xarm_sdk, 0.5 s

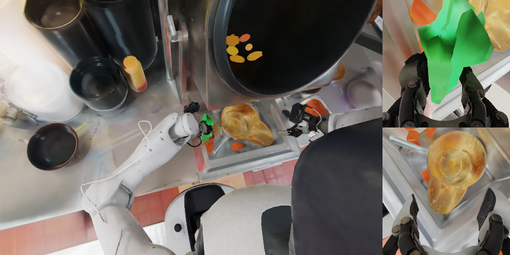R 328 -304 131, 40 59 -70, 82 -57 0, 91. L 378 -13 27, 5 -53 -84, -7 -85 53, 38. Camera 180 163 870, 26 -12 -96, -22 -97 6
right.set_servo_cartesian([328.0, -304.3, 131.1, -179.8, -45.5, 55.4])
right.set_gripper_position(642)
left.set_servo_cartesian([378.4, -13.3, 27.3, 147.9, -4.7, -1.8])
left.set_gripper_position(266)

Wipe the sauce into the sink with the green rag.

right.set_servo_cartesian([328.1, -304.2, 131.2, -179.9, -45.5, 55.4])
right.set_gripper_position(646)
left.set_servo_cartesian([375.2, -35.4, 25.5, 147.9, -4.4, -1.7])
left.set_gripper_position(225)
